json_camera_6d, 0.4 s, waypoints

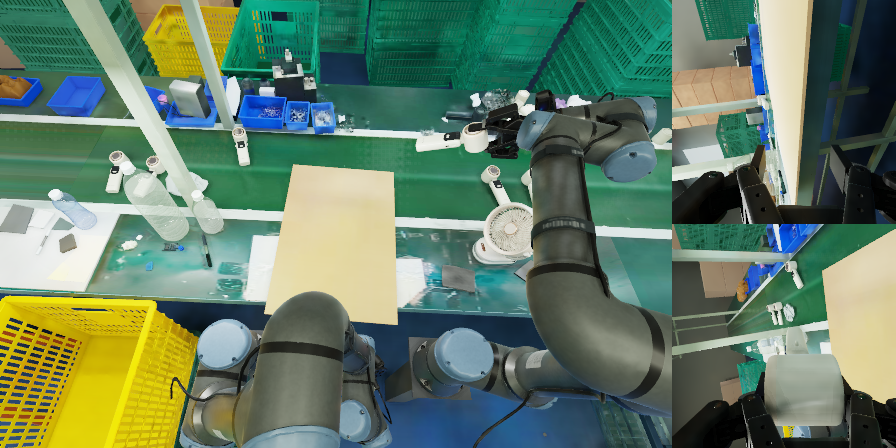R 331 -207 800, -88 2 47, 38 61 69, 55. L -15 307 983, -36 -69 62, -4 68 73, 58. Camera 1023, 3 -52 -85
{"right": {"position": [0.331, -0.207, 0.800], "rotation": [0.275, -0.790, 0.548, 0.381, 0.613, 0.692], "gripper": 0.055}, "left": {"position": [-0.015, 0.307, 0.983], "rotation": [0.930, -0.240, 0.278, -0.043, 0.680, 0.732], "gripper": 0.058}}

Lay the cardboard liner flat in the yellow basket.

{"right": {"position": [0.331, -0.207, 0.800], "rotation": [0.275, -0.790, 0.548, 0.382, 0.613, 0.692], "gripper": 0.014}, "left": {"position": [-0.015, 0.289, 0.998], "rotation": [0.930, -0.240, 0.278, -0.043, 0.680, 0.732], "gripper": 0.047}}
